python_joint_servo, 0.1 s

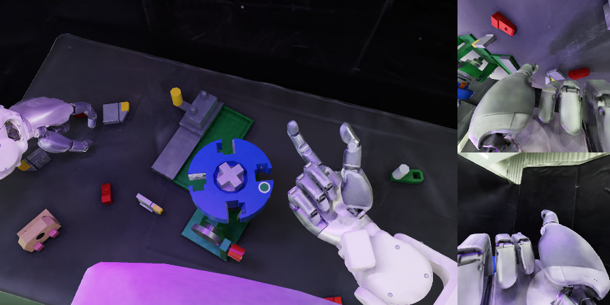R joints 75 -60 -10 116 56 14 12, 445 -57 313, 52 47 71, -17 -77 62, 74, tips -55 -51 202, -54 -136 203, -21 -75 99, -2 -79 92, 15 -87 82. L joints 66 -73 -2 83 -86 0 1, 465 376 62, 8 -34 -94, 96 29 -2, 31, tips -47 77 198, -45 117 198, -20 75 102, 0 77 96, 19 83 84. Camera 187 3 796, 38 9 -92, 24 -97 0
right.servo_j([1.315, -1.044, -0.180, 2.017, 0.982, 0.249, 0.212])
right.gripper.move(0.074)
right.move_thumb(-0.055, -0.051, 0.202)
right.move_index(-0.054, -0.136, 0.203)
right.move_middle(-0.021, -0.075, 0.099)
right.move_ring(-0.002, -0.079, 0.092)
right.move_little(0.015, -0.087, 0.082)
left.servo_j([1.156, -1.281, -0.031, 1.450, -1.492, -0.002, 0.013])
left.gripper.move(0.031)
left.move_thumb(-0.047, 0.077, 0.198)
left.move_index(-0.045, 0.117, 0.198)
left.move_middle(-0.020, 0.075, 0.102)
left.move_ring(0.000, 0.077, 0.096)
left.move_little(0.019, 0.083, 0.084)

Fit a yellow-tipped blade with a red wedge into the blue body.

right.gripper.move(0.075)
right.move_index(-0.053, -0.136, 0.203)
left.servo_j([1.158, -1.270, -0.026, 1.425, -1.474, 0.003, -0.015])
left.gripper.move(0.033)
left.move_thumb(-0.047, 0.077, 0.197)
left.move_index(-0.045, 0.116, 0.198)
left.move_ring(0.000, 0.077, 0.095)
